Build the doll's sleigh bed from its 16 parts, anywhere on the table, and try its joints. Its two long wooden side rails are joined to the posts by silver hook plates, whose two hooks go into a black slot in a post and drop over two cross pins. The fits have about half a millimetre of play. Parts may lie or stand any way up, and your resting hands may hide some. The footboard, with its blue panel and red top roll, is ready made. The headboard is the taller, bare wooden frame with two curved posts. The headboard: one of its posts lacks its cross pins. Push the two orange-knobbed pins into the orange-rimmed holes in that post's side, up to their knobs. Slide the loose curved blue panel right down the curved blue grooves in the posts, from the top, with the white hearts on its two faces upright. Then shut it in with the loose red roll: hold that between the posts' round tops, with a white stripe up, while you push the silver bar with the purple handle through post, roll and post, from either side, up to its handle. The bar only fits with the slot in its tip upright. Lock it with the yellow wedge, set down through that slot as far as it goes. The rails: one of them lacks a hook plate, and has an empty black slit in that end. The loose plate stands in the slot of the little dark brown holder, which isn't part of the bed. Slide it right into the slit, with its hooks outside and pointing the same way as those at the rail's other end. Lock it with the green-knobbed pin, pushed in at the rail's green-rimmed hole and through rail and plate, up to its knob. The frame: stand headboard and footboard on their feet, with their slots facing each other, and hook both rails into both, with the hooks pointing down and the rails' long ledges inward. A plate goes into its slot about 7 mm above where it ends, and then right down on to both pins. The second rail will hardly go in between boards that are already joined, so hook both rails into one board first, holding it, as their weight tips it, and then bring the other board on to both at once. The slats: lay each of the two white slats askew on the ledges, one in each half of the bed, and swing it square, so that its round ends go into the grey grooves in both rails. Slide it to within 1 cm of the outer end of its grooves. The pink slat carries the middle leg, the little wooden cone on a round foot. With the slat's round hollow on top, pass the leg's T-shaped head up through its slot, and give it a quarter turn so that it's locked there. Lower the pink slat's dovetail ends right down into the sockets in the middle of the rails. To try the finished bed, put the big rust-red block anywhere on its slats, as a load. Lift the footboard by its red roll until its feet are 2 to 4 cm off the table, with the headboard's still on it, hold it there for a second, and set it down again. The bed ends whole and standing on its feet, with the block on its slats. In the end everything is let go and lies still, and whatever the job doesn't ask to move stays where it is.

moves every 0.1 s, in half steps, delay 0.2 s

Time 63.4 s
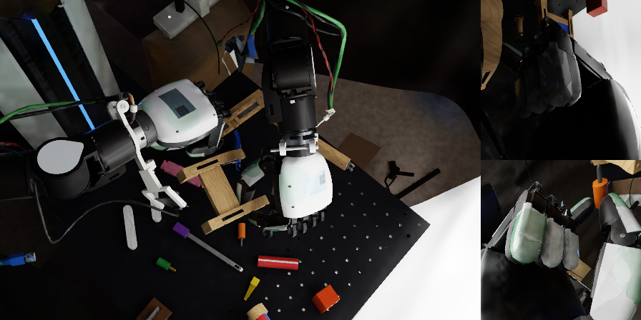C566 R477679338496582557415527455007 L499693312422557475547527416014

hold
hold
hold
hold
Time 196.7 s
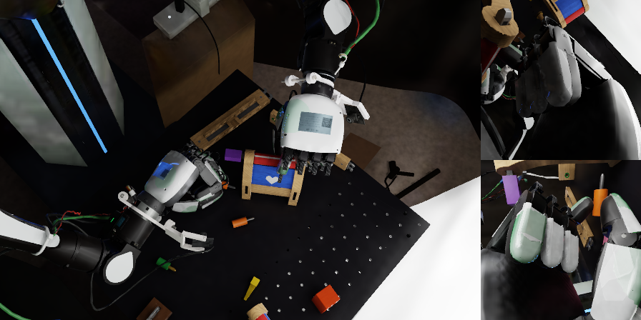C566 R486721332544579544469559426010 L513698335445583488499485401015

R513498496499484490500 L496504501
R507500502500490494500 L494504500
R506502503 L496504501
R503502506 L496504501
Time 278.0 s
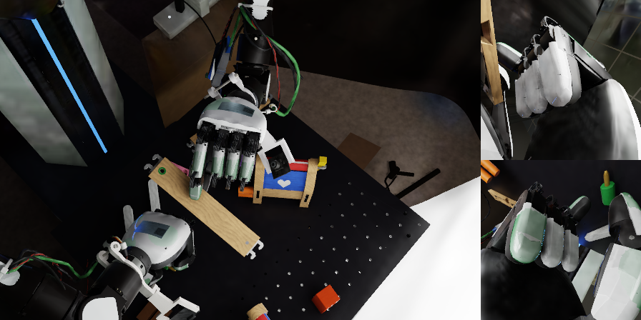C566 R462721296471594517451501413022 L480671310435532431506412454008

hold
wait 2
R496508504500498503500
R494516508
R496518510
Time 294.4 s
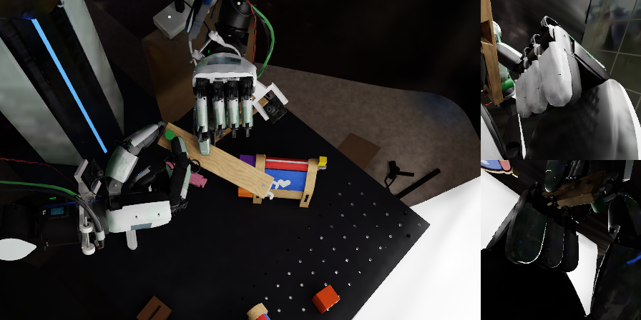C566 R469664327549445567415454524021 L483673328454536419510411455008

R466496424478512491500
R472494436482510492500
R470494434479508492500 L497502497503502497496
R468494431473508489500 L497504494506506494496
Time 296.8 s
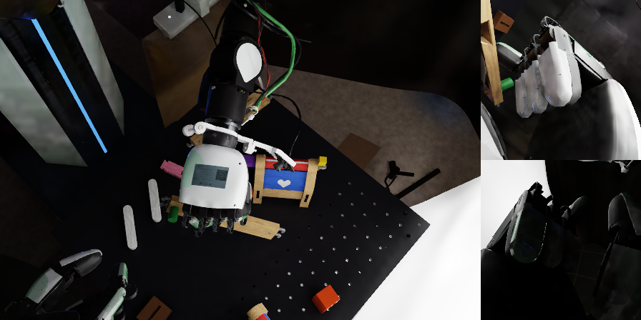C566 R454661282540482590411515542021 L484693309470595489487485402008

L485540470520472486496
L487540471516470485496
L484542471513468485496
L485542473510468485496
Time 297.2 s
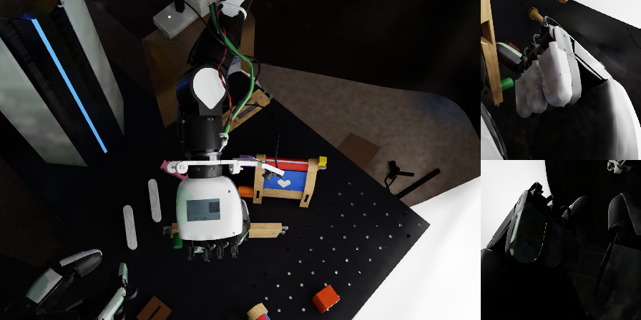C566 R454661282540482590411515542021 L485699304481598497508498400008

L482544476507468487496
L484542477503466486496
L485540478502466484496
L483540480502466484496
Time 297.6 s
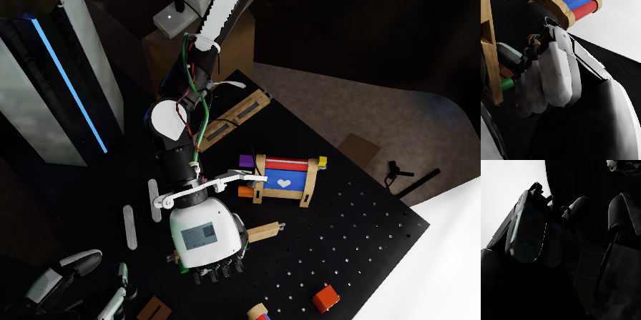C566 R454661282540482590411515542021 L485706300490600498531501405008

L483540480499468484496
L482538484502476490496
L480534491506486497496
L485526495506490500496
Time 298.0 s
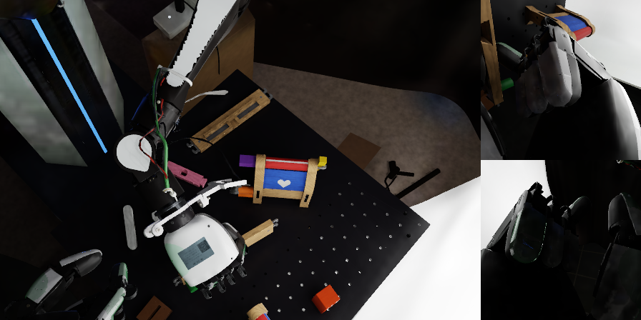C566 R454661282540482590411515542021 L485712296500600496552497415008

L493518498503494500496
L497514500504496502496
L500514500506498503496
L503516500506498503496
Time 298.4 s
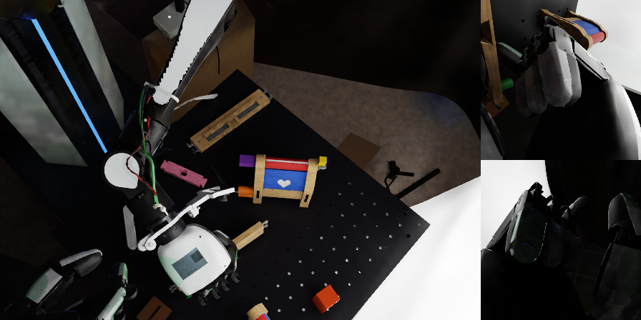C566 R454661282540482590411515542021 L483718295500600500556500417008

L501516499507500502496
L500514500507500502496
L500508500
hold
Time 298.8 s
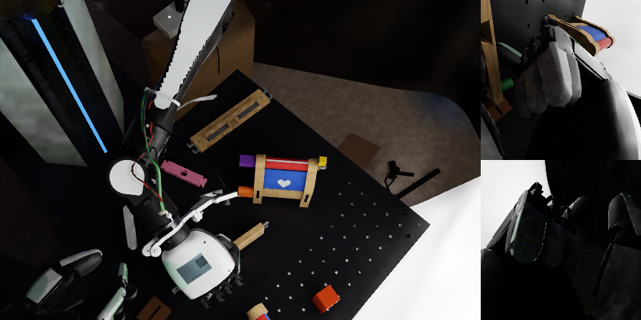C566 R454661282540482590411515542022 L483720295498600504557504418008

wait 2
L501504501
L500506500
L500506500
L500506500
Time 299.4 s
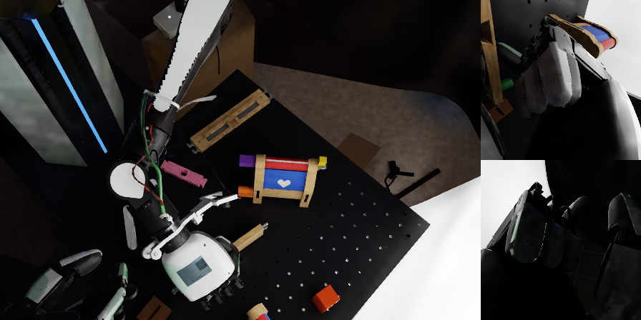C566 R454661282540482590411515542022 L483721295497600505557505418008

L499504501
hold
L500500500497500500518
L500500500497500500518
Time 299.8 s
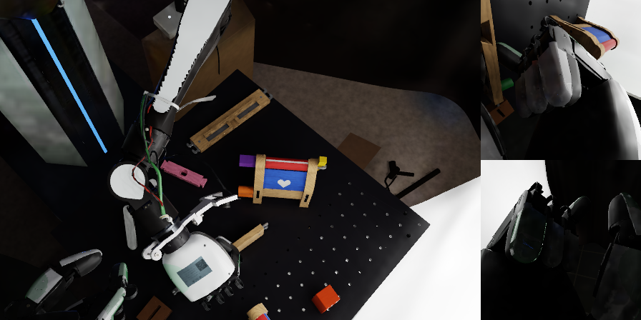C566 R454661282540482590411515542022 L483722295498600505557505418008

L501500501500500500512
L499502501501500501508
L500502500500500500506
L500500500500500500505
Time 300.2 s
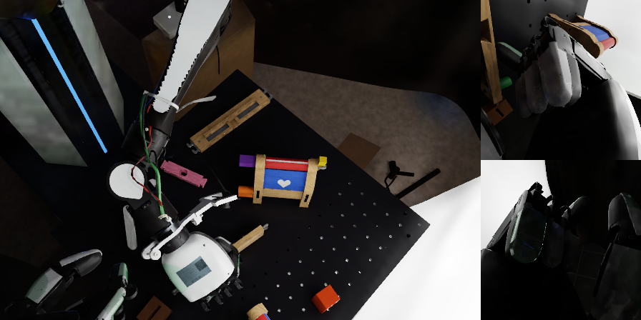C566 R454661282540482590411515542022 L483721295498600504557504418014

hold
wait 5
L500482500
L500464500
L501456510497500500531
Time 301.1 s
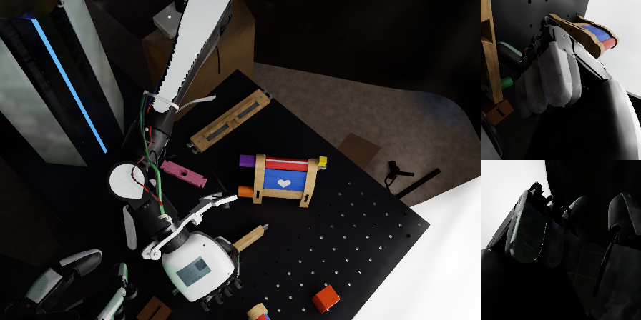C566 R454661282540482590411515542022 L483721295498600504557505418016

L502450514496500498531
L500458541497500500525
L499462562497498503514
L502476548499498501509
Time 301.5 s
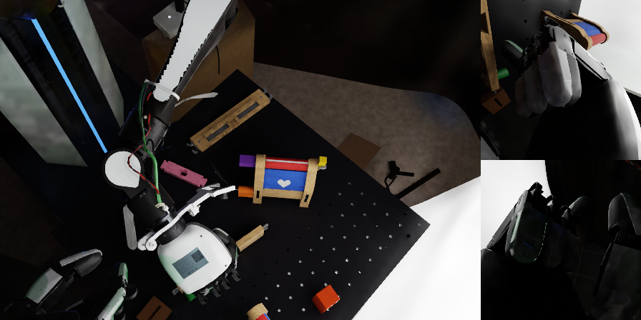C566 R454661282540482590411515542022 L482715298498600504556504418036

L506478552499498501506
L501476562499498501505
L500476564497500500505
L500480566
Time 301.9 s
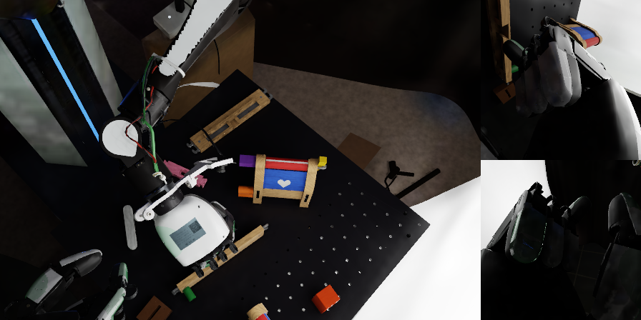C566 R454661282540482590411515542022 L480710307496600503557505418043

L498482574499498501500
L497486572
L498484574497498500500
L498484576
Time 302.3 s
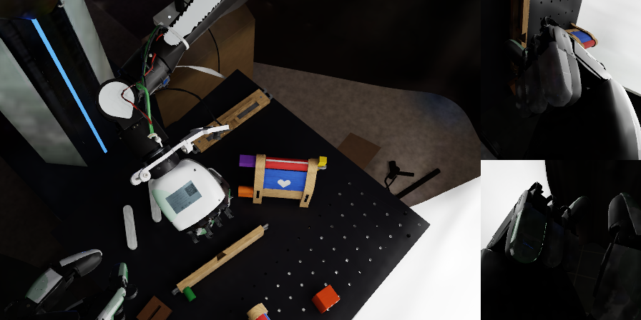C566 R454661282540482590411515542022 L479706319495600501557504418044

L497488572499498499500
L504496574497496500500
L507502577497494500500
L508506572
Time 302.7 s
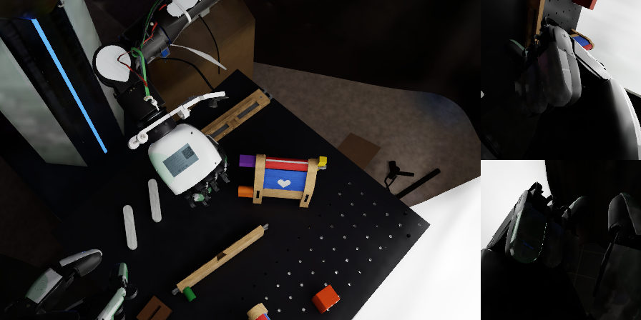C566 R454661282540482590411515542022 L477703332495600499557502418044

L517514573500494500500
L522520573
L524524568501494499500
L527530569501494499500
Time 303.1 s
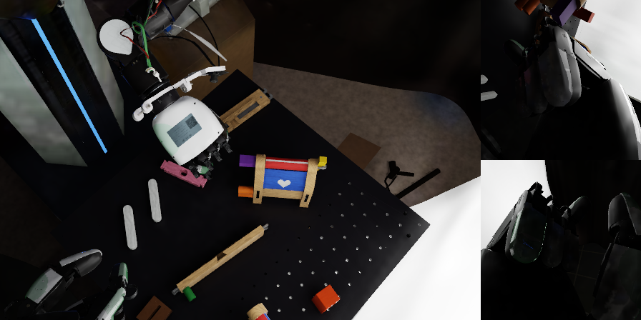C566 R454661282540482590411515542022 L478704344494600496560500420044

L527532563
L524534566501496499500
L521530557
L517524544
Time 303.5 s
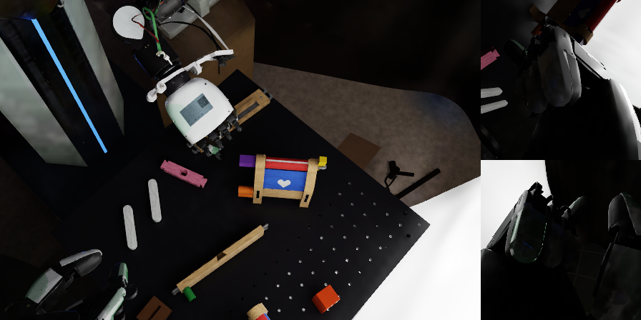C566 R454661282540482590411515542022 L482710355494600494562499421044

L513520534501498499500
L511516529
L508512520
L507514513
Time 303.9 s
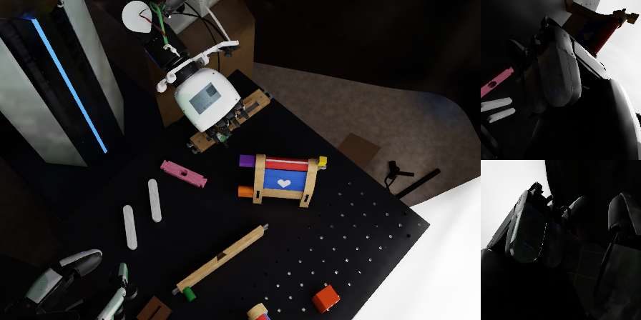C566 R454661282540482590411515542022 L484714362495600494563499423044

L504514507500498497500
L503516506
L501518504
L500516503
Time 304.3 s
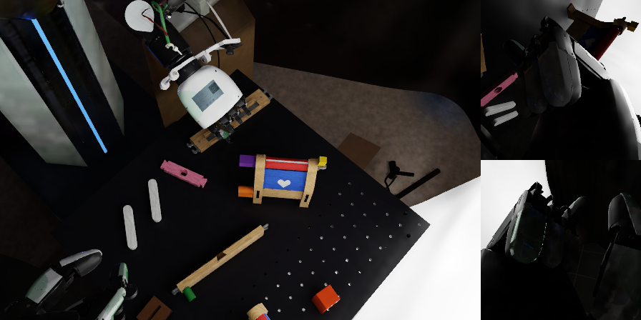C566 R454661282540482590411515542022 L485716364496600494564498423044

L500510503
L500504500
hold
hold
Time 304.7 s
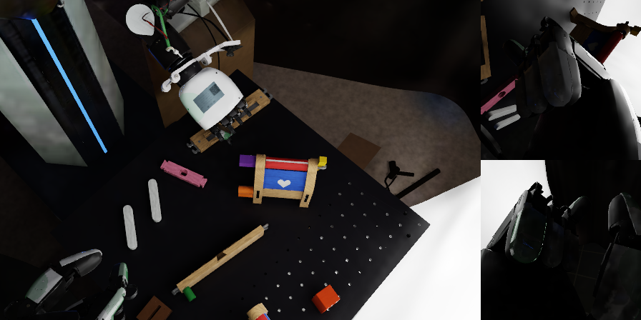C566 R454661282540482590411515542022 L486718365496600494564498423044

L499512499
L496520498
L496524501
L496522501501502501496
L499518499
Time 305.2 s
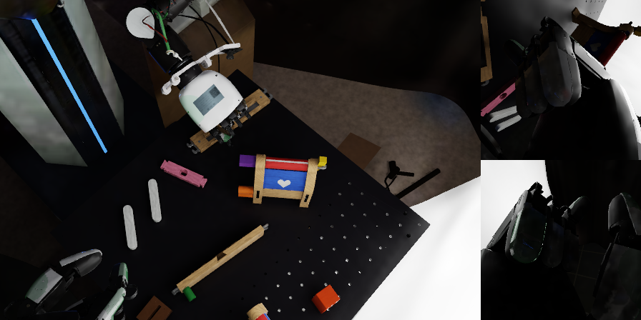C566 R454661282540482590411515542022 L485720364496600494564498423044

L500516500
L497514500501500501495
L497512500
L497510500
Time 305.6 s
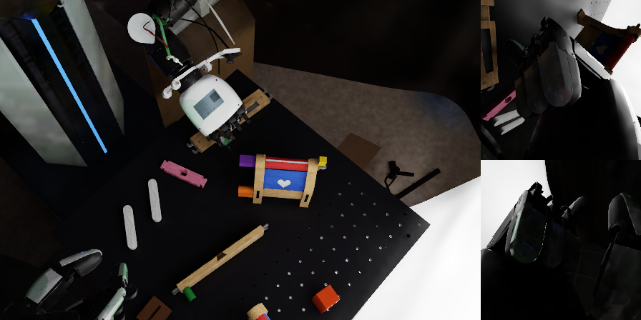C566 R454661282540482590411515542022 L485723364496600494564498423044

L499510501
L499508501500500500461
L499506501500500500461
L503504500500500500471
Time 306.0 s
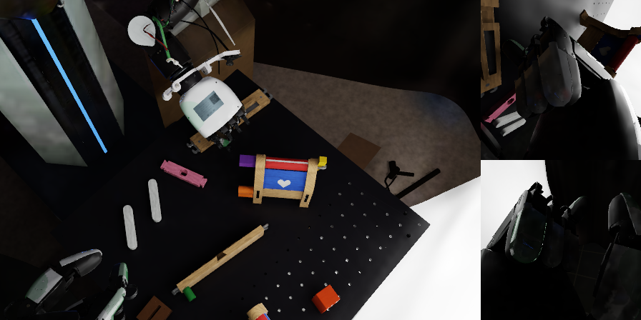C566 R454661282540482590411515542022 L485725364495600494564499423037

L503504500500500500471
L503504500500500500471
L503504500
L503504500
L503504500
L503504500
L503504500
L503504500
L503504500
L503504500
L503504500
L503504500
L503504500
L503504500
L503504500
L503484497
L503464494
L502452493
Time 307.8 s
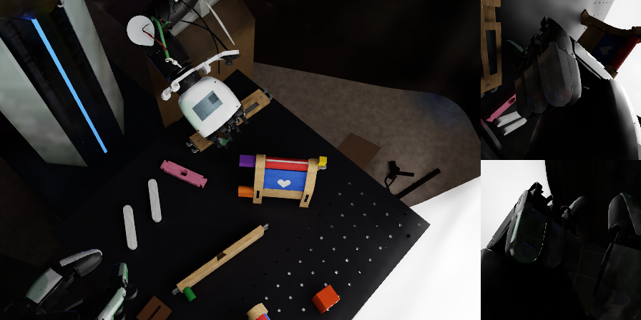C566 R454661282540482590411515542022 L484725364495600494563498423033

L503444486
L503462489
L503480494
L501492499
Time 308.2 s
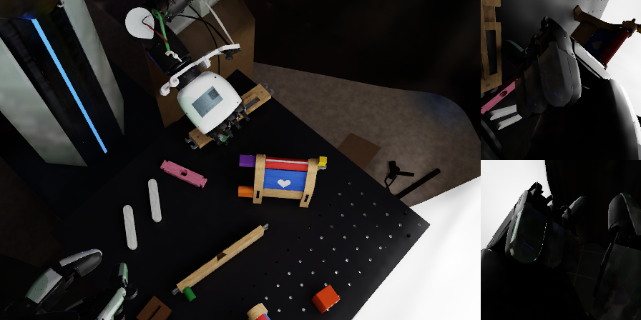C566 R454661282540482590411515542022 L485718363495600495563500423033

L500494500
L501494499
L501494499
hold
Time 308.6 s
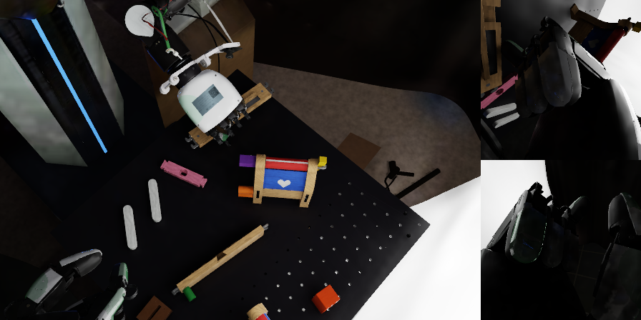C566 R454661282540482590411515542022 L485717363495600495564499423033

hold
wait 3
L496484487501506504490
L495468474503510511490
L494444459497514517490
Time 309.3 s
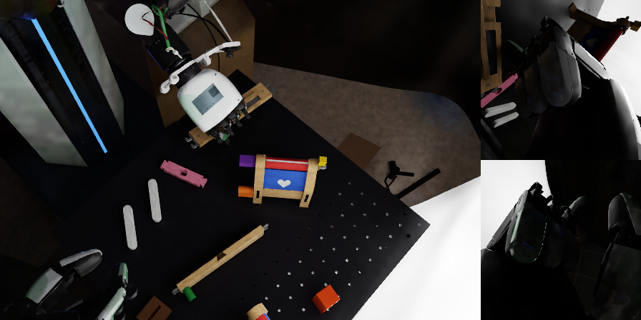C566 R454661282540482590411515542022 L485716363495600496563500422033

L500430453494516520490
L504438460493512515490
L508436465488512514490
L506432469487516515490
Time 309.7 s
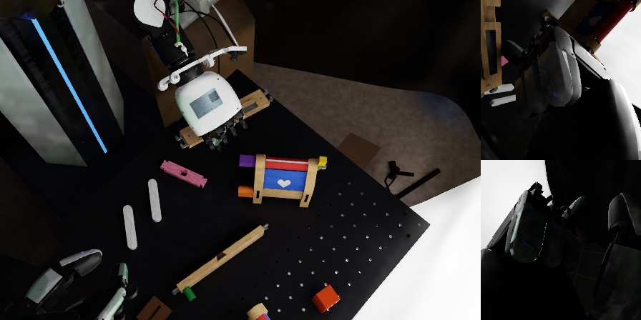C566 R454661282540482590411515542022 L482708357483598499554508416033

L505432470485514517490
L513426471480512514490
L516424474476512515490
L516436479478510512490
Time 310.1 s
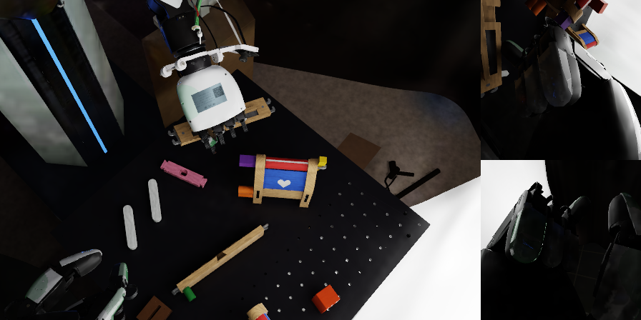C566 R454661282540482590411515542022 L481696351472596495543508410033

R506502506500498497500 L515436481476510512490
R512504510502496496500 L510430479471512513490
R511504509502496496500 L509446483477508508490
R514508512503494494500 L513448479476508509490
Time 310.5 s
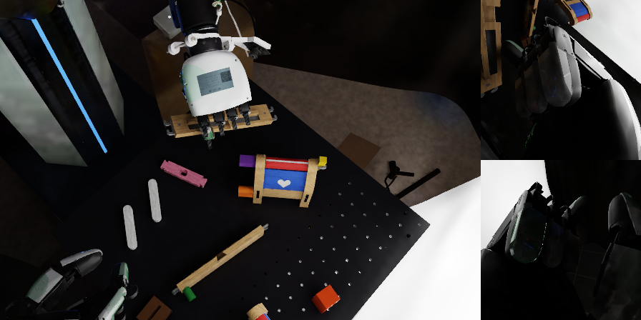C566 R454661282539482590411516542022 L481684347462591485533498405033

R515510516502492493500 L509444472471512513490
R523516525502490490500 L505438459466518516490
R529518528503490489500 L507444458468518516490
R535522533505488487500 L507456455473522518490
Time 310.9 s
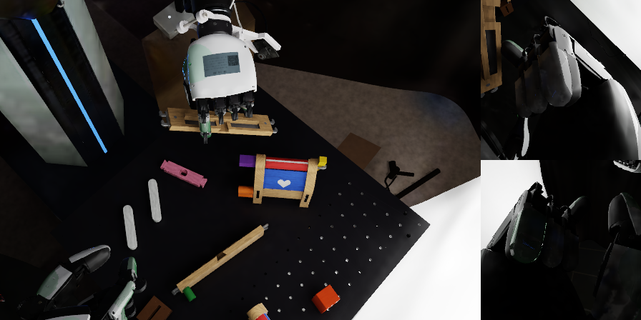C566 R457663284535480591410519539022 L481674342453584473525483405033

R537524536503486486500 L507464455474524519490
R540526539503486483500 L505478456484528521490
R541528541503486483500 L504492460490532521490
R541530543503486483500 L505498465501536518490
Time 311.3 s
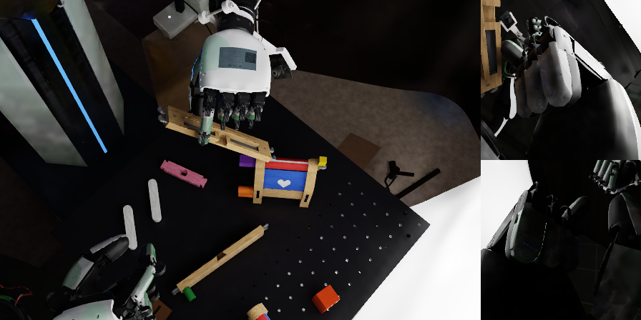C566 R462666289526476594409526532022 L482664334438571466514468406033

R543530545503488483500 L504498466505536517490
R543528545503488483500 L499494467510536516490
R543528545503488483500 L492488469512536519490
R541524543502490484500 L484488471515534516490
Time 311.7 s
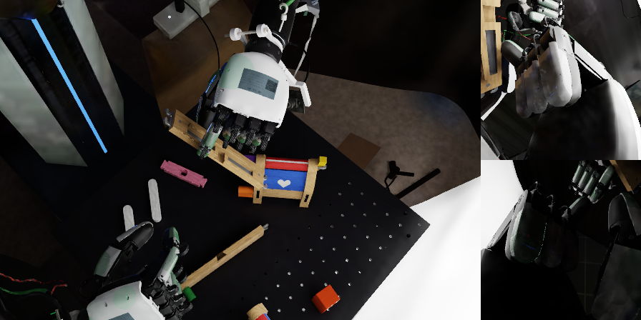C566 R469671296517474595410536526022 L483664329423561482498470405033

R539522543502492484500 L478486474517532517490
R523514530502494490500 L479490481510522510490
R519510526502496493500 L472492485508518509490
R516508523500496494500 L468494492510518513490
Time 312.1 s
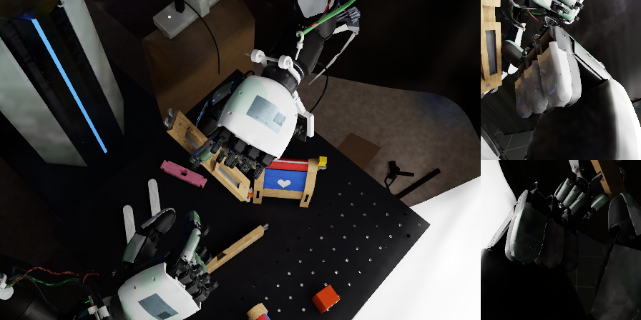C566 R475675303509472596413545521022 L482662325415553504482479404033

R514504520500496494500 L469494494508516512490
R511502520 L473496495507512510490
R508502520 L479500498505508509490
R507500519501498499500 L480498500504506507490
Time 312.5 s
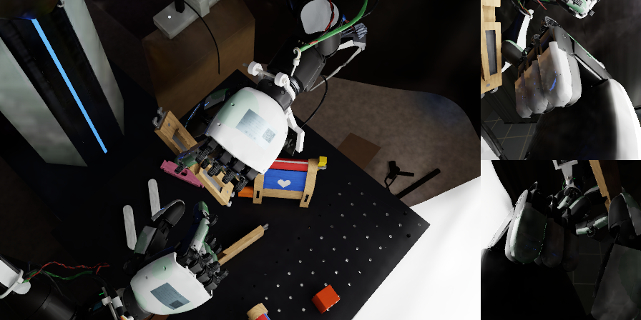C566 R478676306506472596414548519022 L477660324413547515474482405033

R504498516 L483498500503504506490
R502496514 L489500500
R501494516 L494502500
R498494513
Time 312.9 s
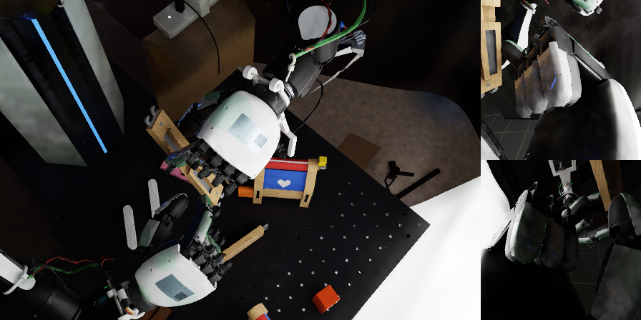C566 R479676309505472596415549519022 L475660324412544518472482406033

R497494506
R499496501
hold
hold
